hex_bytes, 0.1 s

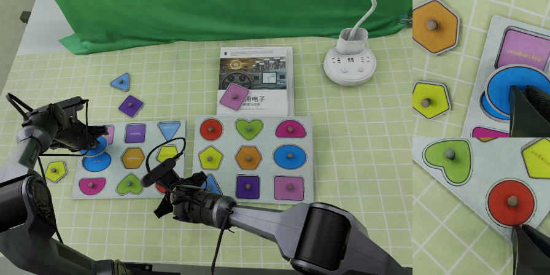R -173 818 231, -30 88 36, 77 0 64, 4. L -408 788 359, -4 98 17, 97 0 23, 12. Camera 837, -11 90 41, 99 12 0

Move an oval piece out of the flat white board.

800800800800800800F4F95383885B80A8217DEECF
